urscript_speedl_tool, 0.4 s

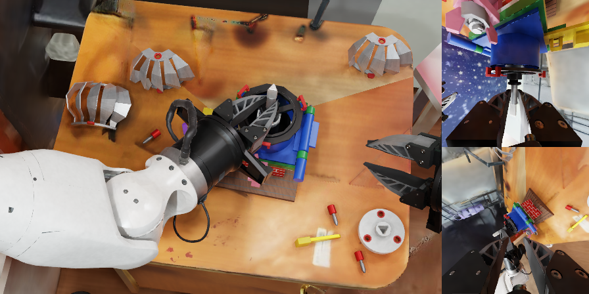R 197 731 295, -76 42 49, 3 79 -62, 30. L 63 738 376, 65 24 72, -74 1 67, 12. Camera 924, 0 92 39, 100 0 0

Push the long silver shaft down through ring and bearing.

speedl(in_tool([0.000, 0.000, 0.000, 0.00, 0.00, 0.00]), a=5) # right
rq_move(160) # right
speedl(in_tool([0.012, -0.001, 0.004, 0.00, 0.00, 0.00]), a=5) # left
rq_move(255) # left
